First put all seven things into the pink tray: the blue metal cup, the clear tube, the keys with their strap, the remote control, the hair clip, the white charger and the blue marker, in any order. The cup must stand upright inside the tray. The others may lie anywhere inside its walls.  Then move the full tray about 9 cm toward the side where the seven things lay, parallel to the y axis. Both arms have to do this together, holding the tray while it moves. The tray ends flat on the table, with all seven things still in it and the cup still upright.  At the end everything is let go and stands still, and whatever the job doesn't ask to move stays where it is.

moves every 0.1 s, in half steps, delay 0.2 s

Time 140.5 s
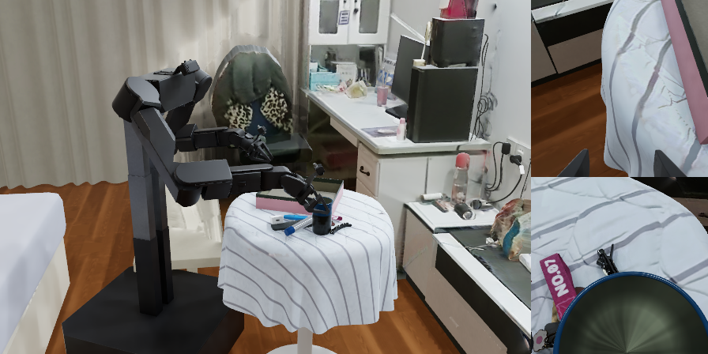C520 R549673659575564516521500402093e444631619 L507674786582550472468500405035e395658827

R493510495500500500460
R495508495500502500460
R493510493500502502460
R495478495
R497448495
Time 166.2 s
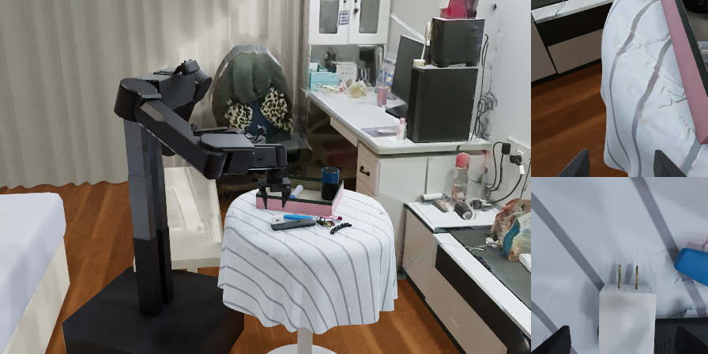C520 R509682676500600501598500518058e461610625 L507674786582550472468500405035e395658827

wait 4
R501528496500504500500
R502558490500510500500
R493554496501508504500
R487542505501502506500
R498526512
R500526512
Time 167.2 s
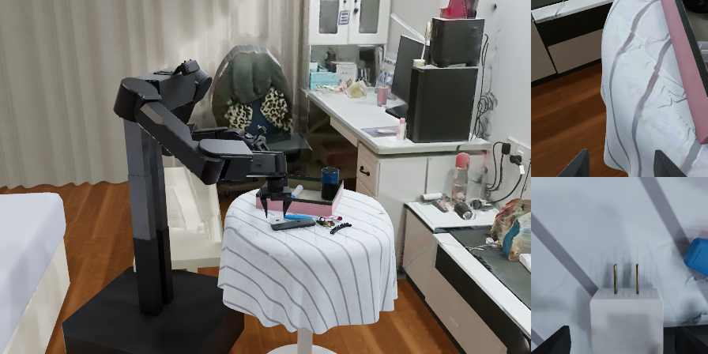C520 R509689673500600500599500513058e460614625 L507674786582550472468500405035e395658827

R494530519
R495520524502498502460
R497510526504496501460
R497506526504496501460
R495506524502496502461
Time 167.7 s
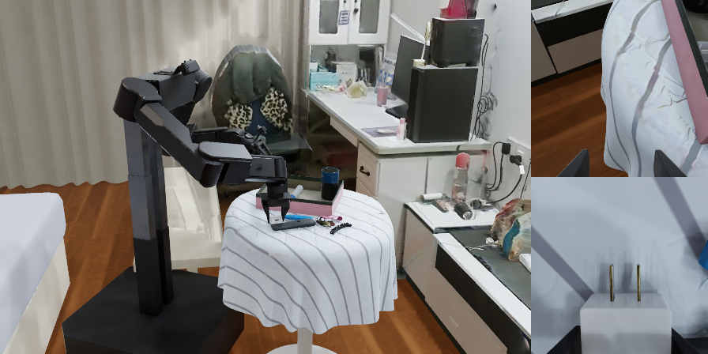C520 R509693671501600499599500512042e460616626 L507674786582550472468500405035e395658827

R495504524502496502462
R495506524502496502462
R496474522
R497444514
R508410502
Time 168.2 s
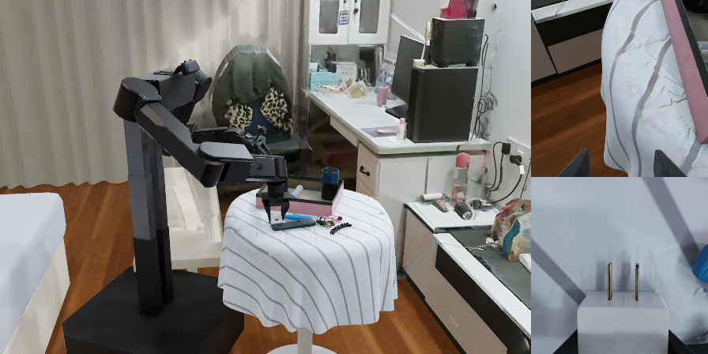C520 R509693673500600500599500512040e460615626 L507674786582550472468500405035e395658827

R518382493499498494490
R516418483497500493490
R505470476497500495490
R493502482
R493502484
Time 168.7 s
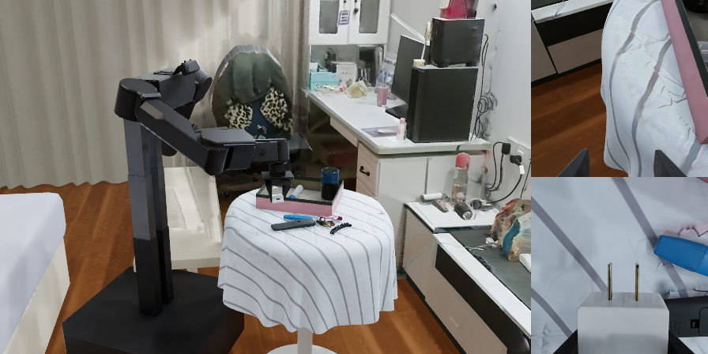C520 R511675676500600501599499514040e462606625 L507674786582550472468500405035e395658827

R493502484
R493502484
R496502487
R499500496
hold
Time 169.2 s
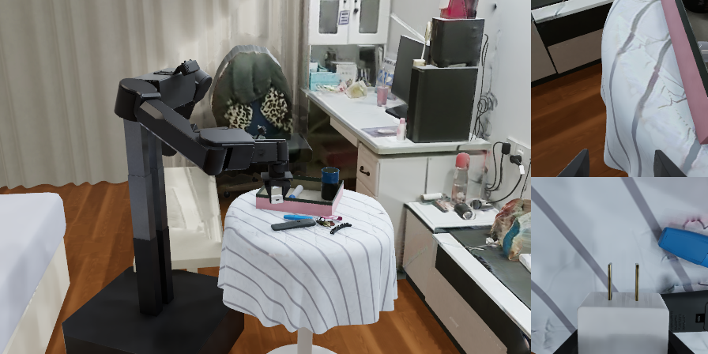C520 R510675675500600501599500513040e461606624 L507674786582550472468500405035e395658827

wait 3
R504488519502508500490
R506476540506516499490
R507478567513516498490
R513484580513516498490e527486530
R513490596513516498490e536488542
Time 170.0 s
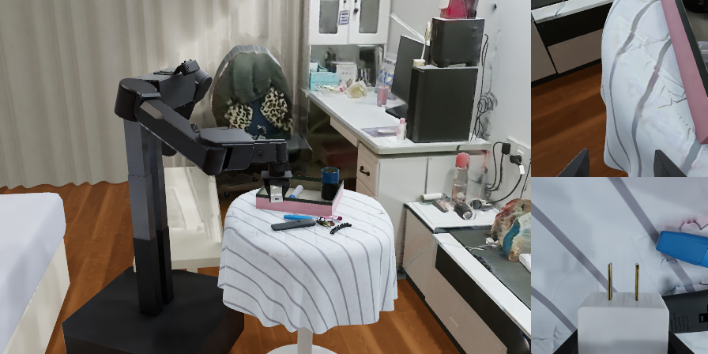C520 R510675677500600502600500504040e462606624 L507674786582550472468500405035e395658827

R513490598509510498490
R513486598513512498490
R511490596513516498490
R509492600515516499490e529506547
R504496605516514501490e529508549
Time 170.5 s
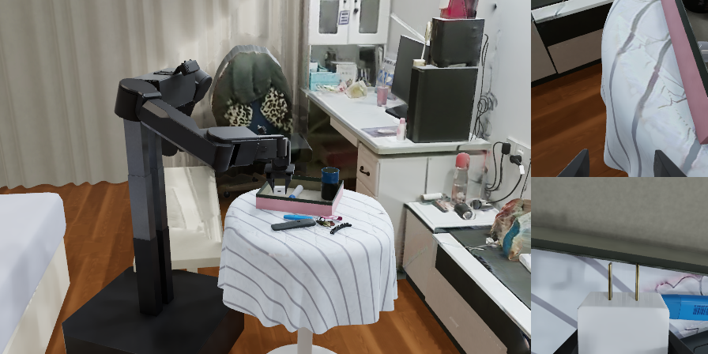C520 R514674694503599509599498485040e467606631 L507674786582550472468500405035e395658827

R505500597510512500490
R507500597513514498490
R498532573510506500490
R496554548508498502490
R499542524
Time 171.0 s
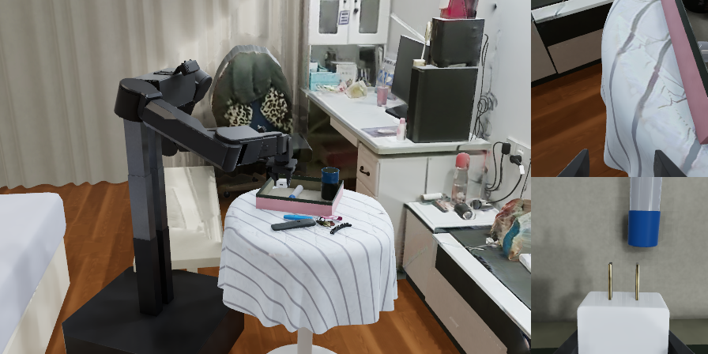C520 R517675712507598518595499469040e472609639 L507674786582550472468500405035e395658827

R502540513
R503536515
R498542518
R496534518
R500524518
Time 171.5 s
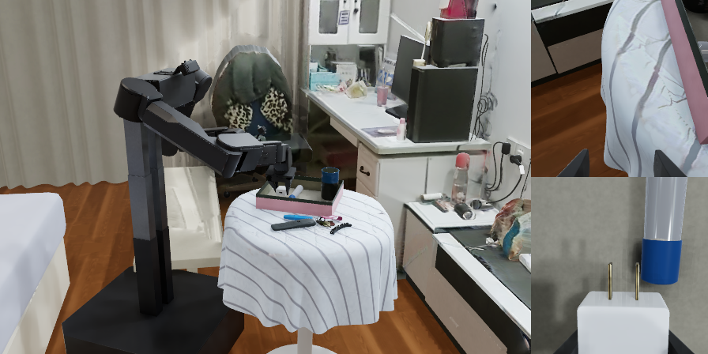C520 R516685715507598520595500469040e472615643 L507674786582550472468500405035e395658827

R502520519
R500520518
R496522518
R494526519
R492532519
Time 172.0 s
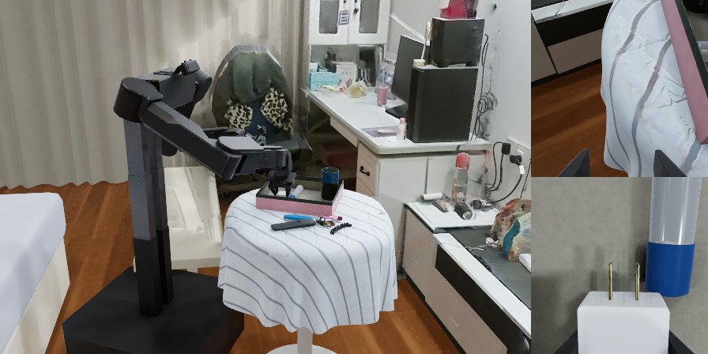C520 R517689715507598520595499470040e472617644 L507674786582550472468500405035e395658827

R490536518
R488534518499500506516
R486534518497500505516
R484530517499500506515
R495506517
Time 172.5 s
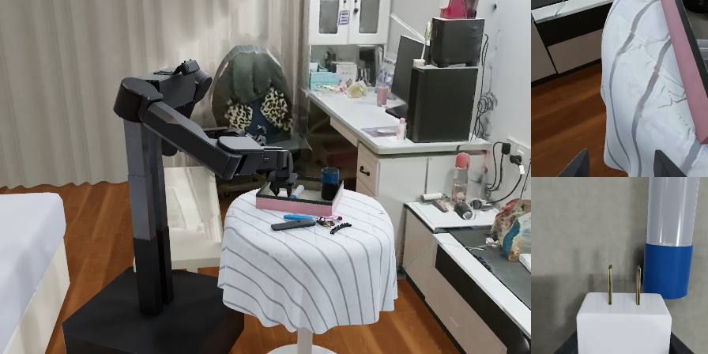C520 R517691715507598520595499469045e472617645 L507674786582550472468500405035e395658827

R505494517
R505496517
R503496515
R502496509
hold
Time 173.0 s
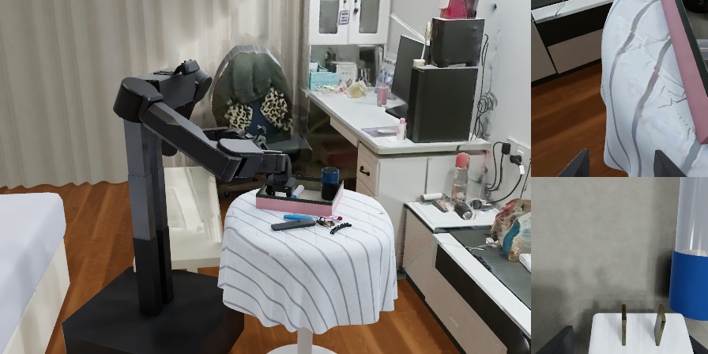C520 R516694716506598520595501470054e472620646 L507674786582550472468500405035e395658827

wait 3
R502470502500502498500
R500442500500504498500
R499420494505516497500
R509414475505530493500
R505436444505532495500
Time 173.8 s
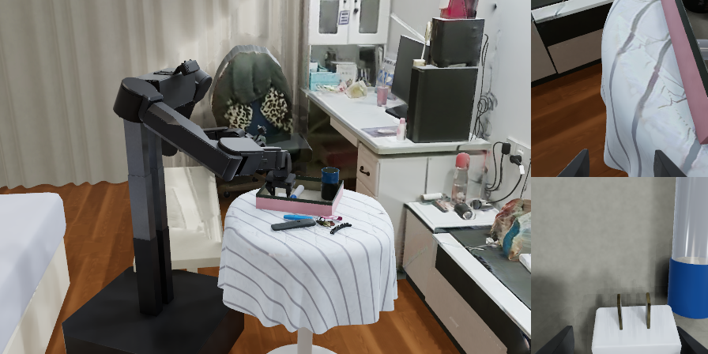C520 R516688718506598519594501466054e472619645 L507674786582550472468500405035e395658827

R504454431503530496500
R505468424503530496500
R507476424505530497500
R506488418503532496500
R504498417503534496500
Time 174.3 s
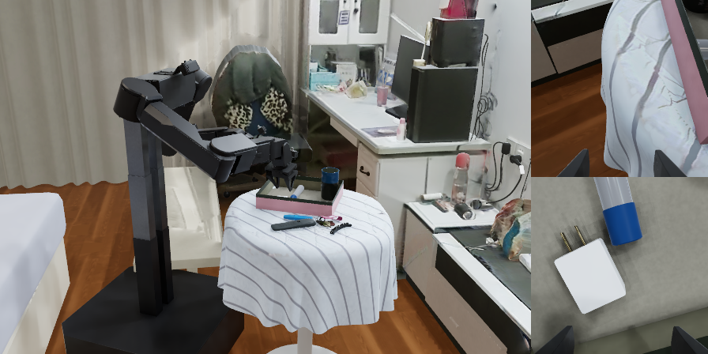C520 R519676708516597519581498442054e467616635 L507674786582550472468500405035e395658827

R502502419503532496500
R498508420504532499500e460500453
R500508420502532498500e460500455
R498506418502530500500
R500506420504530499500
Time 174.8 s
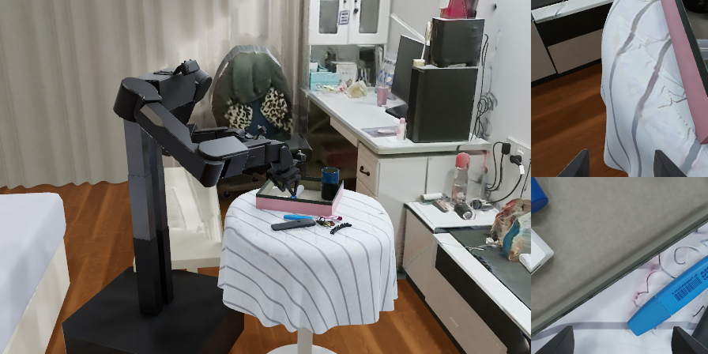C520 R522674690525596516561498421054e459616625 L507674786582550472468500405035e395658827

R498508420504532499500
R493510445502522500500
R493510456502518500500
R496512458504518501500
R496514448502518500500
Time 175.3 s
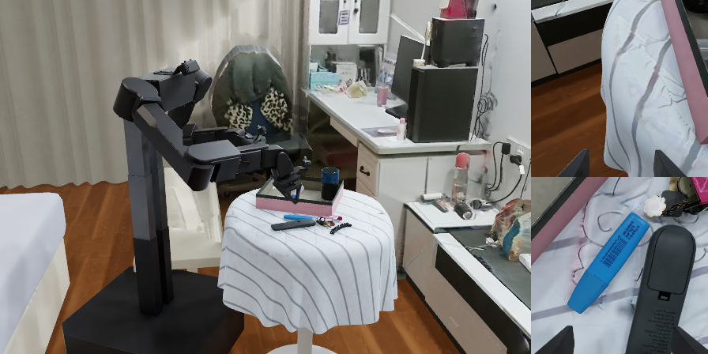C520 R524674676530595512542498409054e453617618 L507674786582550472468500405035e395658827

R493514452502516502500
R495520464500512502505
R497524473502512502505
R497528475500512502500
R498526479500510502500
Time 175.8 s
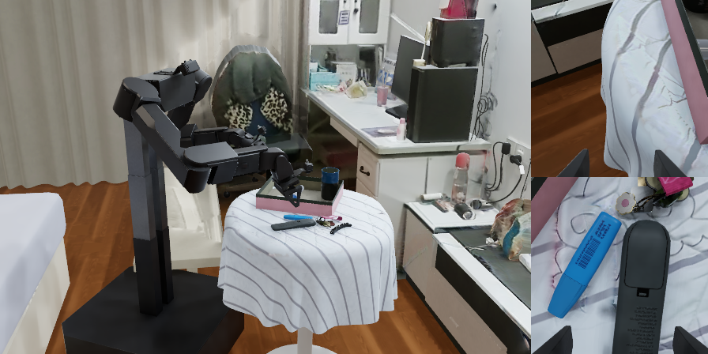C520 R525676671533594511533499406057e450618617 L507674786582550472468500405035e395658827

R497522483502508502500
R499522484502508502500
R499522485500508500500
R498518491
R494512499
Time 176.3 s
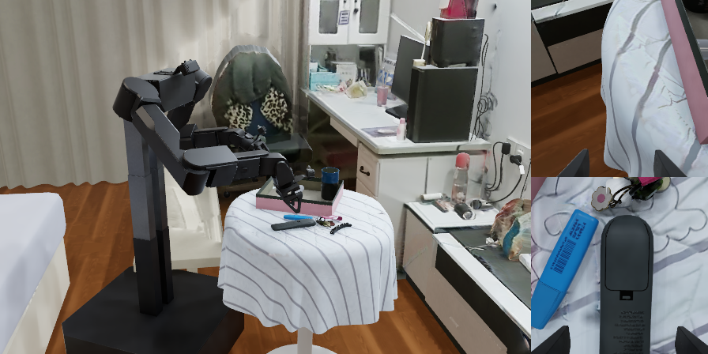C520 R526679668534594509526500403058e450620617 L507674786582550472468500405035e395658827

R496506499
R496504499
R496506499
R496504499
R496504499
R498504500
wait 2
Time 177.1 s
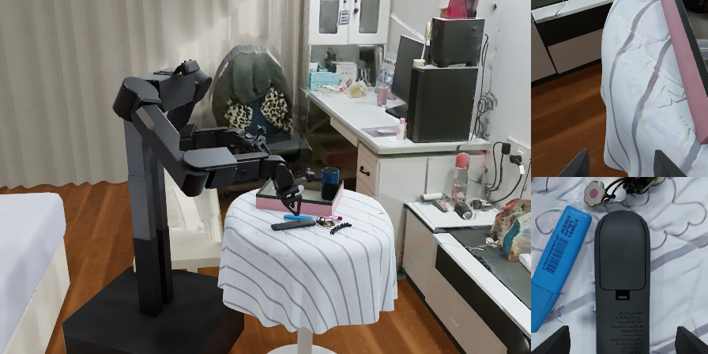C520 R526681667533594509525500403058e449621618 L507674786582550472468500405035e395658827

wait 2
R506524501500500500496
R512546502
R511562504
R513560507
R511550504
R508542502
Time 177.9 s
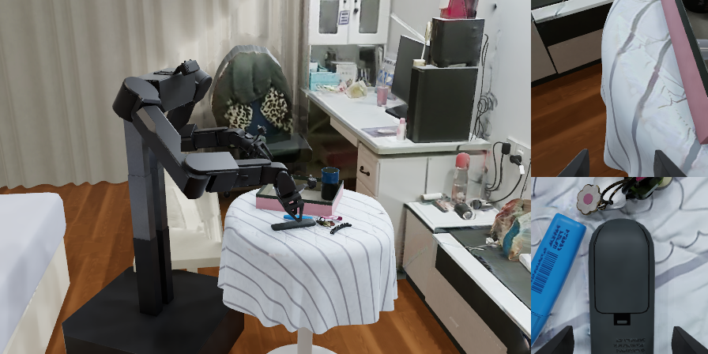C520 R529688668535593509524501403054e450624620 L507674786582550472468500405035e395658827

R502536500
R498532500
R496522499499500504460
R496518501499500504460
R491516506499500504460e500512508
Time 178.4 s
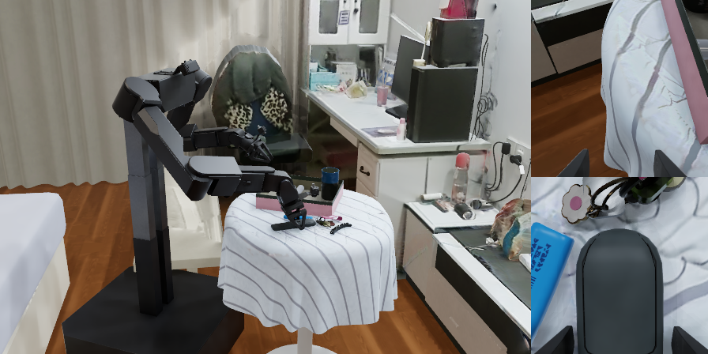C520 R531695668535593509523500403048e452627623 L507674786582550472468500405035e395658827

R490514508499500504460
R490514508501498504460
R492482509
R495452507
R501414504
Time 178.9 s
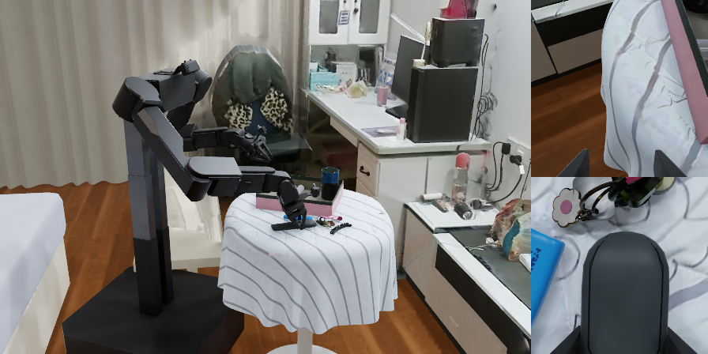C520 R531695667534594508523500403042e452627623 L507674786582550472468500405035e395658827

R515380499
R519404487500500492490
R514450482499502494490e495484485
R498490487e491500492
R496500489
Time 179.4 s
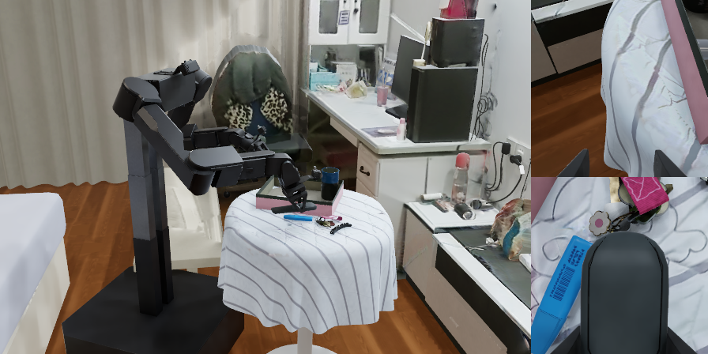C520 R531679669533594508524500403042e453621621 L507674786582550472468500405035e395658827

R498500491
R498498489
R498498489
R498498491
R499498496
hold
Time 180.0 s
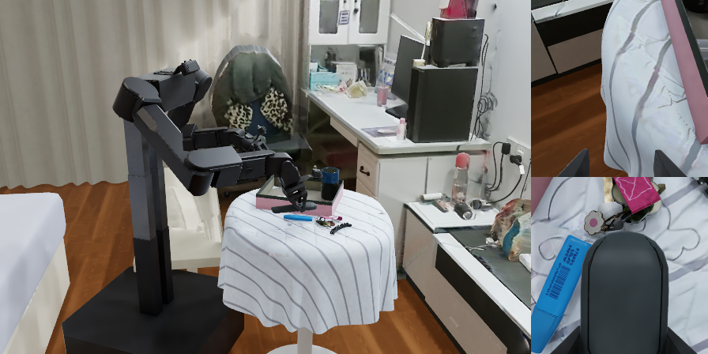C520 R531679668533594508523500403042e452622621 L507674786582550472468500405035e395658827

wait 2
R507488516
R514476533
R527476560
R540478587503496495490
R542486596503496496490
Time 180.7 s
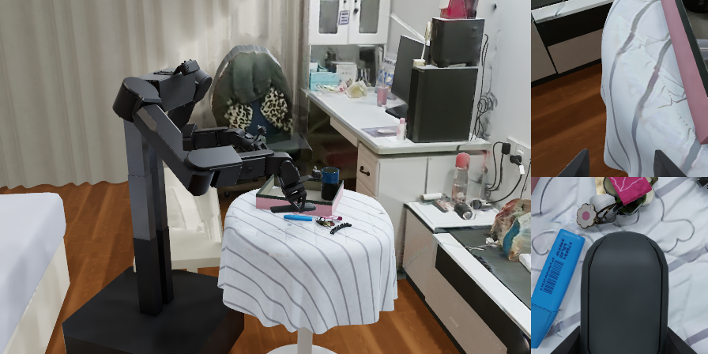C520 R531678668531595507521500402042e453622622 L507674786582550472468500405035e395658827

R537494581
R539494571
R538492573
R537492579
R537492579
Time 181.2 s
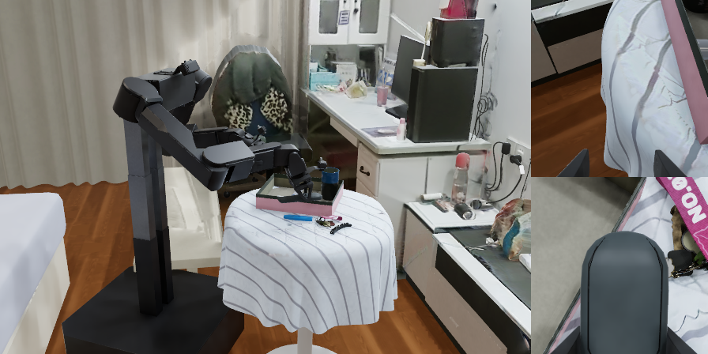C520 R538677687532594509522502402042e463623634 L507674786582550472468500405035e395658827

R538492577
R538492575
R536494575496500497490
R536498575
R527522556
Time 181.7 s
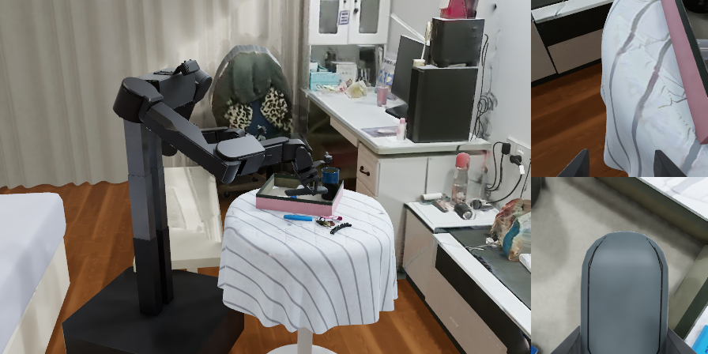C520 R544677703532594509522502403042e471622648 L507674786582550472468500405035e395658827

R519544536
R508562512
R496566507
R491558515
R496530520
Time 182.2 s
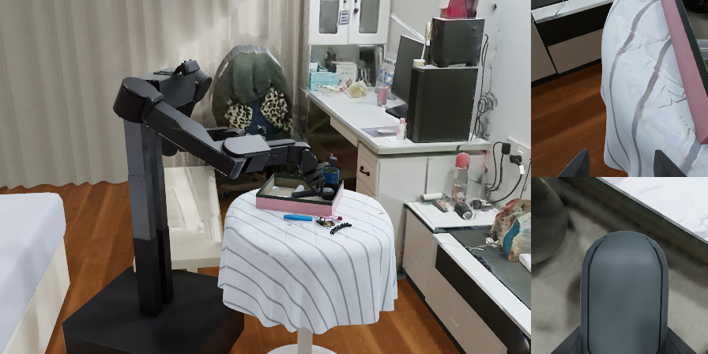C520 R550684710534594508522501402042e475624658 L507674786582550472468500405035e395658827

R498522522
R500522522
R496528522
R494522519
R496518520
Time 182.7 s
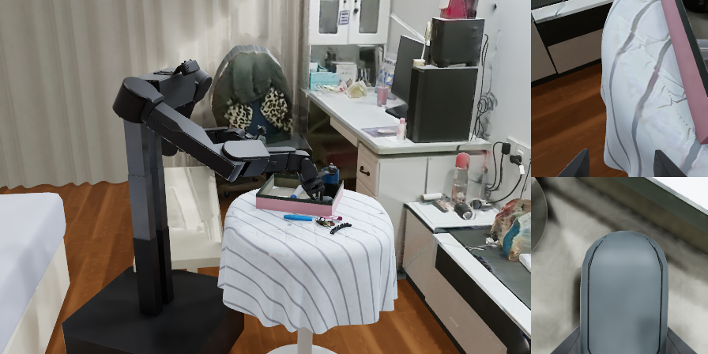C520 R550691709534594508521501402042e474627661 L507674786582550472468500405035e395658827

R498516522
R496520522
R493512523500498502514
R494500521500498502513
R496496522500498500513
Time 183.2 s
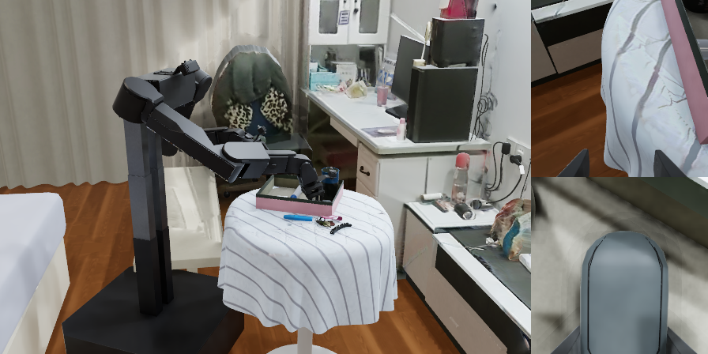C520 R550694709534594508521500402042e474628662 L507674786582550472468500405035e395658827

R498498520
R498500520
R498500520
R498500520
R498500520
R498500518
R498502512
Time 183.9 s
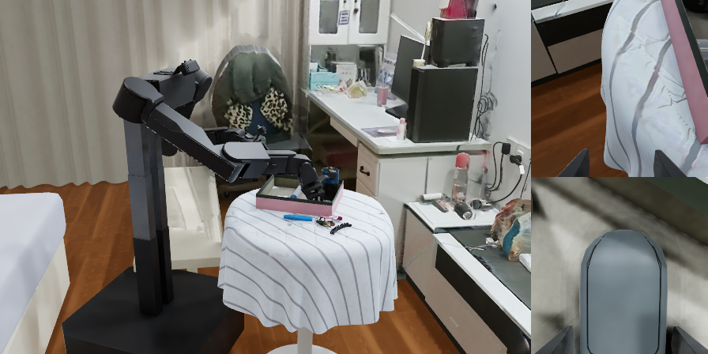C520 R550694710533594507520500402054e474628662 L507674786582550472468500405035e395658827

R497504504
R498504502
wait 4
R500464502500502502500
R500430500500506502500
R498404491502512500496
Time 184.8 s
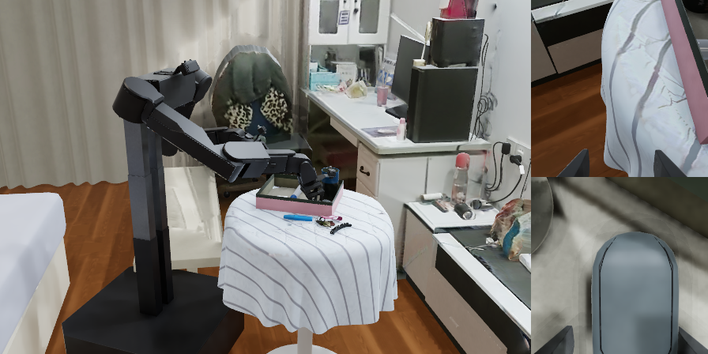C520 R549694711532594507520500402054e474628663 L507674786582550472468500405035e395658827

R496390467502518500500
R486416438502520502494
R475446420502522502500
R465470418501522504500
R462476423500518502500
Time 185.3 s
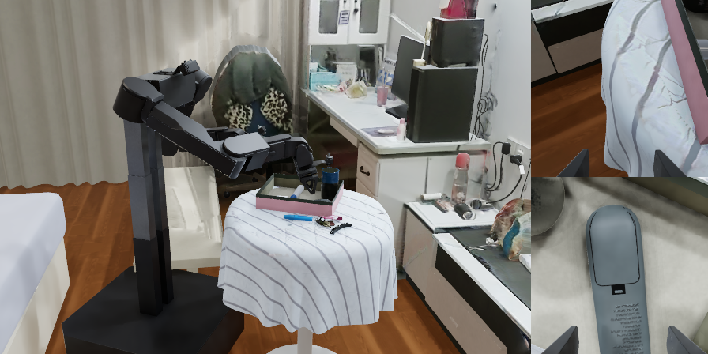C520 R543679709526597503508501400048e475623657 L507674786582550472468500405035e395658827

R462484427500518502495
R460488427501518504495
R474494446499512504500e487476455
R477500451500512502500e490472459
R477498451497510504500
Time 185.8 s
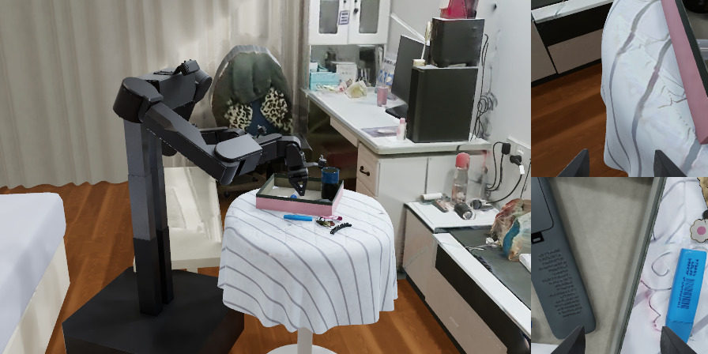C520 R533676695522598500492502400042e470623644 L507674786582550472468500405035e395658827

R483486444500512502500
R488490449498510502500
R493498464500508502495
R498506471500508502495e497480483
R498510471500508502500e499478484
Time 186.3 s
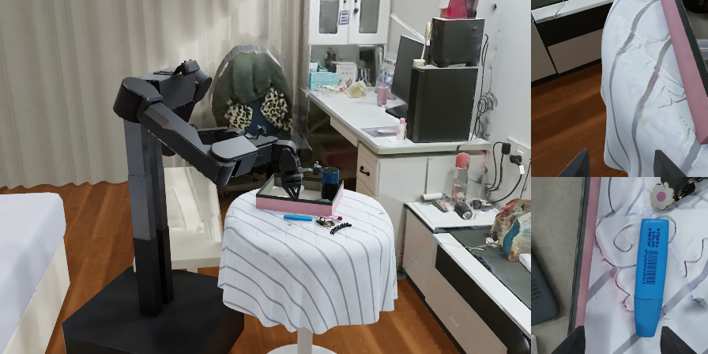C520 R528678688519598498485501401041e467621639 L507674786582550472468500405035e395658827

R502504462496506499500
R506496460498508500500
R504500462498508502500
R500504467500508502500
R500504469500508502500
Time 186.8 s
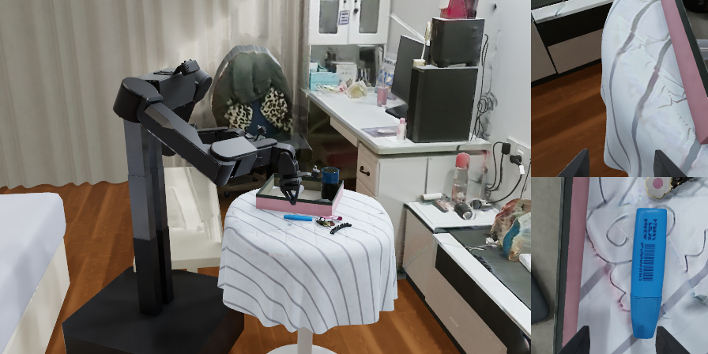C520 R526681687518598498483501401036e467620638 L507674786582550472468500405035e395658827

R500502469500508502500
R500500471500508502500e497486485
R500500471500506502500e497486485
R502498470
R508490469498506498500
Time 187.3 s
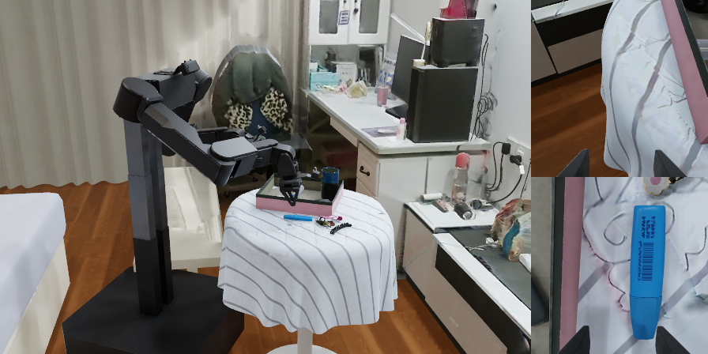C520 R526682687517599499481502402036e467620638 L507674786582550472468500405035e395658827

R509490477
R506490489
R505492497
R502498498
hold
